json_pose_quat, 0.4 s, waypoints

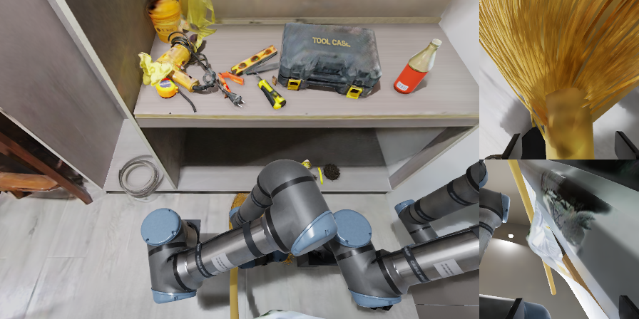R -170 -362 -294, -46 84 29, -87 -35 -34, 88. L 19 57 -598, 16 51 -84, -71 -53 -46, 88. Camera -193 35 622, 50 1 -87, 1 -100 -1
{"right": {"position": [-0.170, -0.362, -0.294], "rotation": [0.530, -0.558, 0.206, 0.604], "gripper": 0.088}, "left": {"position": [0.019, 0.057, -0.598], "rotation": [0.278, -0.874, 0.397, 0.033], "gripper": 0.088}}

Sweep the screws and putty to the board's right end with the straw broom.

{"right": {"rotation": [0.530, -0.557, 0.205, 0.605]}, "left": {"position": [0.020, 0.059, -0.598], "rotation": [0.279, -0.874, 0.397, 0.033]}}
